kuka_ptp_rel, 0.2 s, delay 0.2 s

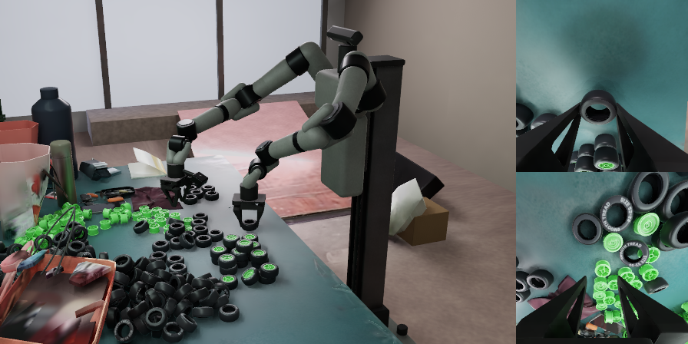R joints -50 16 -47 -62 -40 -16 -80, 551 -72 70, -1 2 -100, 70 71 1, 49. L joints -59 42 -88 -109 -12 37 -55, 357 92 30, -1 -1 -100, -91 41 0, 49. Camera 907 1704 827, -32 -88 -34, -94 34 0

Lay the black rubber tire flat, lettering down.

R: PTP_REL {A1 -0.08, A2 0.12, A3 -0.03, A4 -0.05, A5 0.14, A6 -0.04, A7 -0.06}
R: GRIP(49.5)
L: PTP_REL {A1 -0.02, A2 0.06, A3 0.03, A4 -0.03, A5 0.06, A6 -0.08, A7 -0.03}
L: GRIP(42.9)
